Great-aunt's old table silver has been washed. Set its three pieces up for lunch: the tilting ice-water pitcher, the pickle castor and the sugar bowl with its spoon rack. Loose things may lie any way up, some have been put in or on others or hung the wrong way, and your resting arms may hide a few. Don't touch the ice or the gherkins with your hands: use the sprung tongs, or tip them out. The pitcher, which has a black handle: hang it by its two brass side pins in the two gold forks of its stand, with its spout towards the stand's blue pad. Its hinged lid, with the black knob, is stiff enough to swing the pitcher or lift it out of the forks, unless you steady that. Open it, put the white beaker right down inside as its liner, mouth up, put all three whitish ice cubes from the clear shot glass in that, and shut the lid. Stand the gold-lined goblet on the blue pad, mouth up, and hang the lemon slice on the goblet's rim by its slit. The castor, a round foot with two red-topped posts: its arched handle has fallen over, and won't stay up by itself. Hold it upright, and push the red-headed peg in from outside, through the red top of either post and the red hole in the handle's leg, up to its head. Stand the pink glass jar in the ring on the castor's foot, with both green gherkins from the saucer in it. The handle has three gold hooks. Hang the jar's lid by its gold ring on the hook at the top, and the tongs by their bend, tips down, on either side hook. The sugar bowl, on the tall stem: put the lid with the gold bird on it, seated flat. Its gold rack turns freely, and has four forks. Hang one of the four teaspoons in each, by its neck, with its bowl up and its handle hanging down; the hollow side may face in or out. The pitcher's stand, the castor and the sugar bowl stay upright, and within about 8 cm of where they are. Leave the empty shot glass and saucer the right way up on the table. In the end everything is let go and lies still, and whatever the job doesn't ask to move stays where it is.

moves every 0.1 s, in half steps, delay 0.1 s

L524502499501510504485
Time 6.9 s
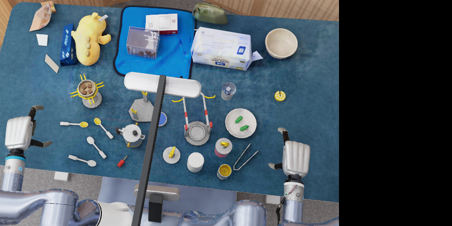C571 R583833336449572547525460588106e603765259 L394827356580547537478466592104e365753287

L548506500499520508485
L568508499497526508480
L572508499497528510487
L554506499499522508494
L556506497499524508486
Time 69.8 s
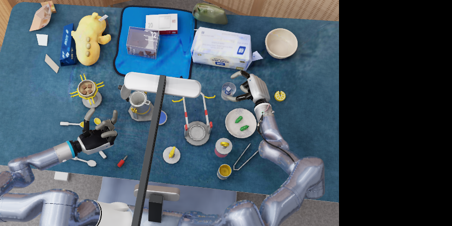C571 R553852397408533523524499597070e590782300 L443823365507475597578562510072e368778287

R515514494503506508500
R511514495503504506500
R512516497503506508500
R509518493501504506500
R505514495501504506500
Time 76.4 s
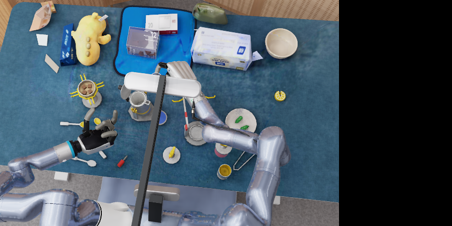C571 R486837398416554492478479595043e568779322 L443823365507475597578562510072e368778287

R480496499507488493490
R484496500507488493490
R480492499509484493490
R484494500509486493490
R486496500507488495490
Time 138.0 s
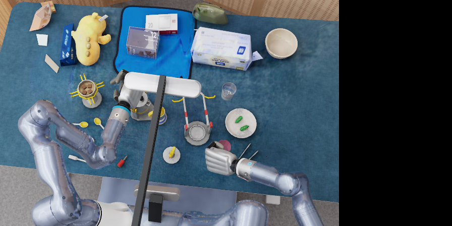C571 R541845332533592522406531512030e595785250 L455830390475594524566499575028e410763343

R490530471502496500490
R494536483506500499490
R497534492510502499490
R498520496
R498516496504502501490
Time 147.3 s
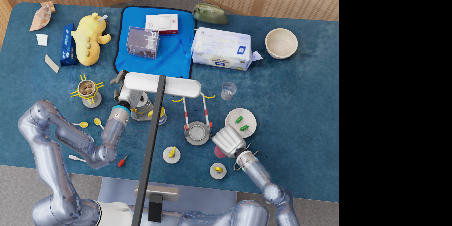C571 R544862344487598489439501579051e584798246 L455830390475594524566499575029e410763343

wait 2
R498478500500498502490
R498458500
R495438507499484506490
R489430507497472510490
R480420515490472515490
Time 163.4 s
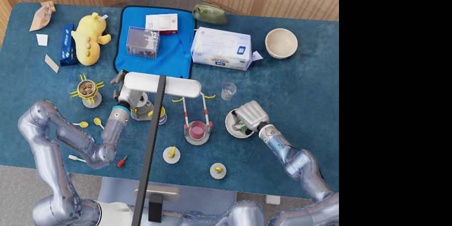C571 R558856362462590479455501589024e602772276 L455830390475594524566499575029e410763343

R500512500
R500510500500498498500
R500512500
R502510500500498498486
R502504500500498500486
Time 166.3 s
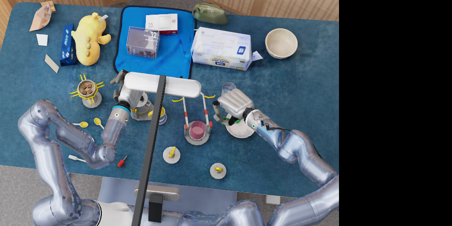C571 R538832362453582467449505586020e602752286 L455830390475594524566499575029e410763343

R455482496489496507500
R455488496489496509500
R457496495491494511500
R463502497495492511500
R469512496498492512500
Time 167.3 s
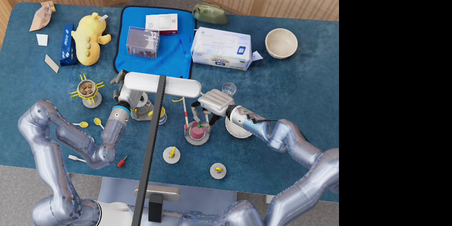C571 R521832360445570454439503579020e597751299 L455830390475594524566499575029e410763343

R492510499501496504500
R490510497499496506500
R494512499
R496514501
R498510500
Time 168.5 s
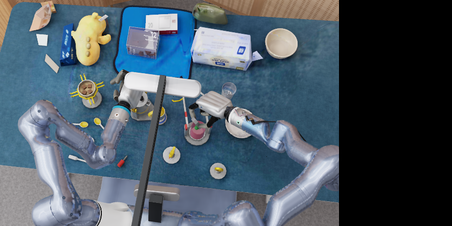C571 R519836360444568453437501577020e595755301 L455830390475594524566499575030e410763343

R500534498
R498530500499502504500
R498524500
R500524500
R500514500
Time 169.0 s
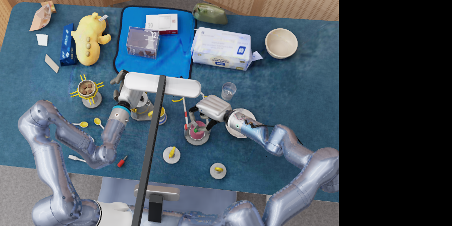C571 R519843360442567453438501578020e595761301 L455830390475594524566499575030e410763343

R500512500
R500512500500500502500
R500514498
R500514498
R500514500498500502500
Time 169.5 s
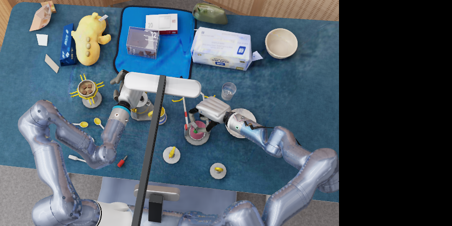C571 R519847360442566453438500578020e595764302 L455830390475594524566499575030e410763343

R500510500
R498504500500500500515
R496498501500500500515
R498498502500500502506
R498498502
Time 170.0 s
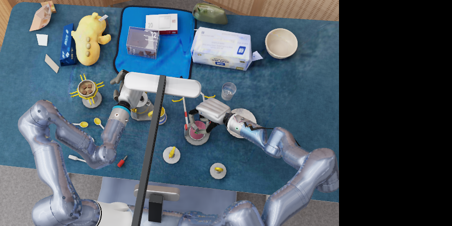C571 R519848359441566453438500578024e594766302 L455830390475594524566499575030e410763343

hold
hold
hold
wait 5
R500480500
R500460500
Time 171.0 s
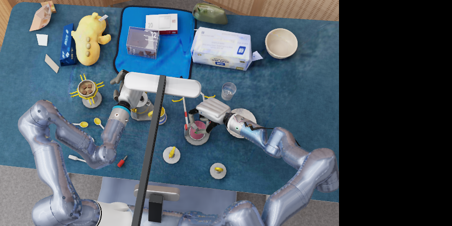C571 R519848359441565453438500578024e594765302 L455830390475594524566499575030e410763343

R500446502
R500444502
R511442505502498498500
R519442508
R542454511505494493500
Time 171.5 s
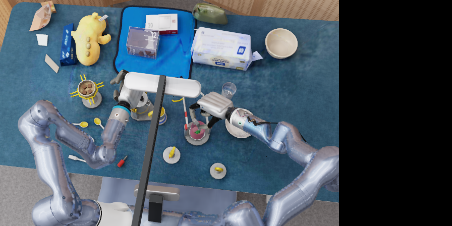C571 R520835360441565453437499578024e595755301 L455830390475594524566499575030e410763343

R560468513509490489500
R560480513509490489500
R556508509506492485500
R557532505506492481500
R545530502504496485500
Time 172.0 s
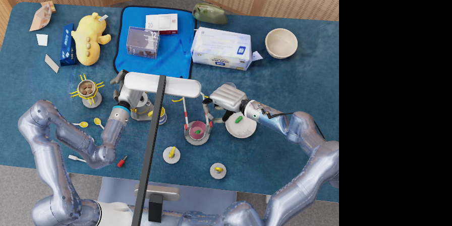C571 R533830363451573453432501573024e594745302 L455830390475594524566499575030e410763343

R539532503506498487500
R543538505508498487500
R547542506508500487500
R543538507509500491500
R537532507509500493500
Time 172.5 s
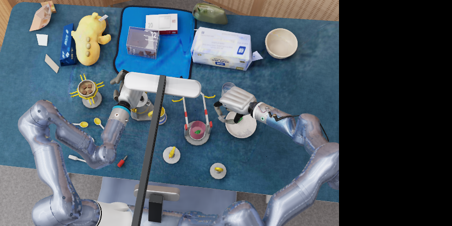C571 R544839364461582458430504572024e595749301 L455830390475594524566499575030e410763343

R534528510509502495500
R527526509509502495500
R527524507507502495500
R515514504
R513512504504500498500
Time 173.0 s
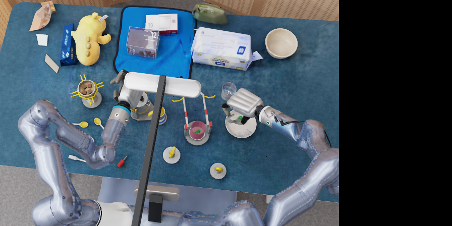C571 R551846366465587464431502572024e597755299 L455830390475594524566499575030e410763343

R515514504506500497500
R514512502
R510510501502500500500
R508510503504500499500
R510514503
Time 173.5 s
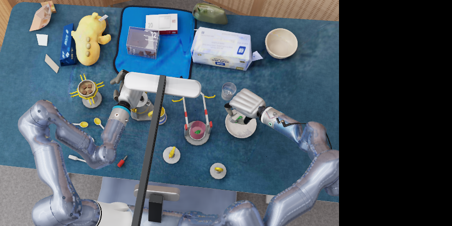C571 R554848367467588467431501572025e597758299 L455830390475594524566499575030e410763343

R506514501
R504514499
R504512498
R504508498
R504504498
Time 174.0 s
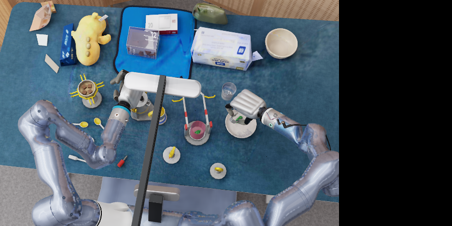C571 R554851368466589468431500573025e597761299 L455830390475594524566499575030e410763343

R504504498
R504504498
R502502498
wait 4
R502510500502500498500
R502520502
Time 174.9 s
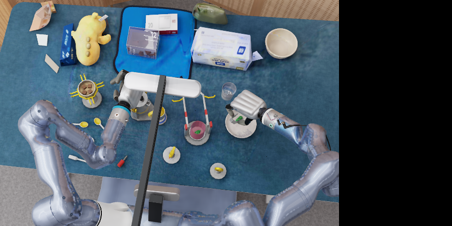C571 R555852368467589468431500572025e597761299 L455830390475594524566499575030e410763343

R498522502502502498500
R498518502
R496510502
R499508504
R498510502502502500500
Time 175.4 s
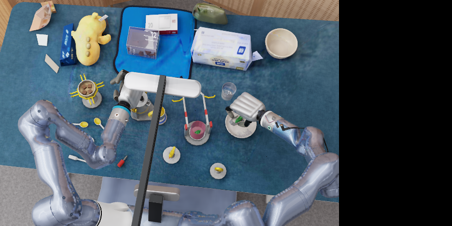C571 R555856368468590469432501573025e596765299 L455830390475594524566499575030e410763343

R498508502
R496508502
R497510504
R496506502500502502486
R498500502500500500486
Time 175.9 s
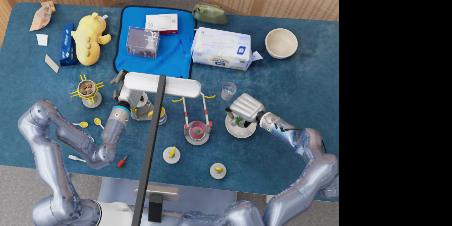C571 R556859368468590470433501574024e596767298 L455830390475594524566499575030e410763343

R498498502502500500494
R498498502
R496498502
R496498502
R498498502
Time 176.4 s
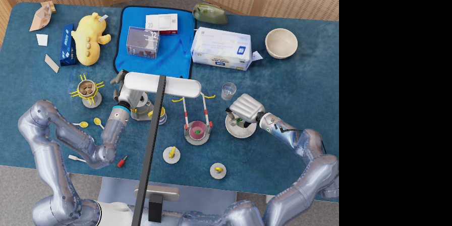C571 R555859368469590470433501574020e596767298 L455830390475594524566499575030e410763343

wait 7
R500486500
R500472500
R488452500496502501500
R473442497492502501500
R447434495488502503500
R430436491482502502500
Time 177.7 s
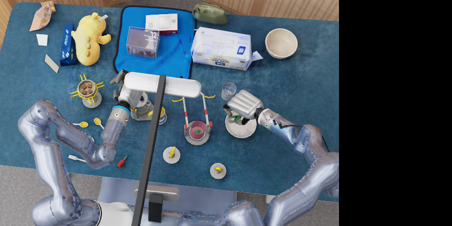C571 R551849367467588467434503575020e597758298 L455830390475594524566499575030e410763343

R428438489485502506500
R438444490489504509500
R452452490491506511500
R453452492496504513500
R457458493496504515500
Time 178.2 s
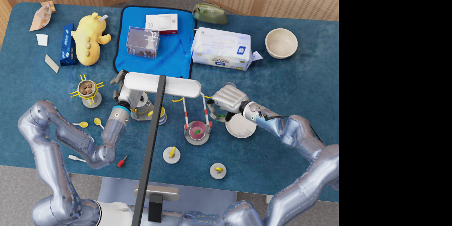C571 R535835365458581459436505577020e596746300 L455830390475594524566499575030e410763343

R461464491496504517500
R465478490496506515500
R464490488494506513500
R468506486491504511500
R474516485493502509500
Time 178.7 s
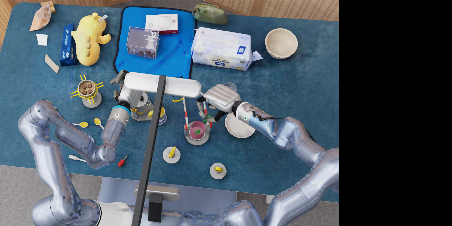C571 R525828363446573458439500579020e596747298 L455830390475594524566499575030e410763343

R487514490495502505500
R489514491497502504500
R489516493496502502500
R491516493
R493512495496500502500
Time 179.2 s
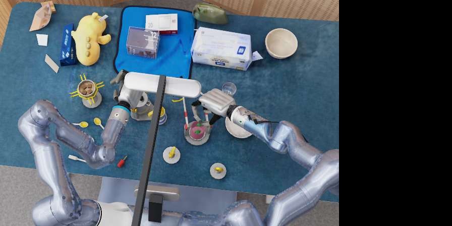C571 R521832361443569456440501580020e597752298 L455830390475594524566499575030e410763343

R493512495
R495514495498502502500
R496516497
R499516496
R500512498
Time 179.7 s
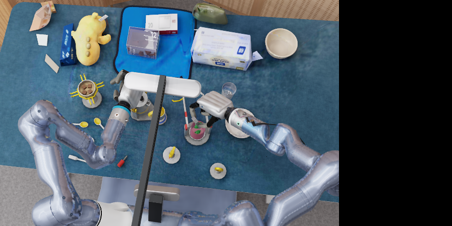C571 R519835360441567456440501580020e597756298 L455830390475594524566499575030e410763343

R502508500
R502504500
hold
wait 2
R502516498498500500500
R502530498496500502500
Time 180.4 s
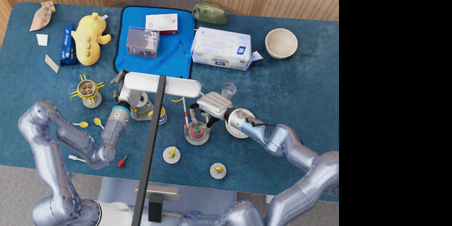C571 R519836360441567456441500580020e597757298 L455830390475594524566499575030e410763343

R502538498
R498532498498500502500
R498528498499500504500
R500526498
R502518498
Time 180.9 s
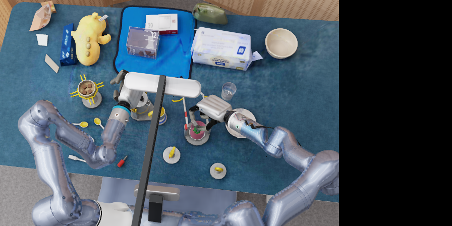C571 R519843360439565455441500581020e596763300 L455830390475594524566499575030e410763343

R502512498
R502514500498502500500
R502516498
R502516498
R502518498498500502500
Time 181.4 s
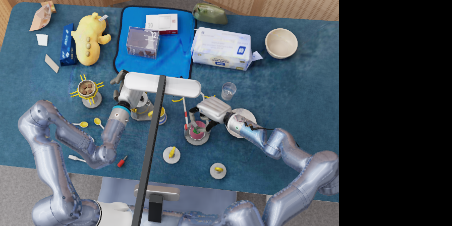C571 R519847360438564455441501581020e595766300 L455830390475594524566499575030e410763343

R502514498
R500506498500500500515
R498500500500500500515
R498500500500500500506
hold
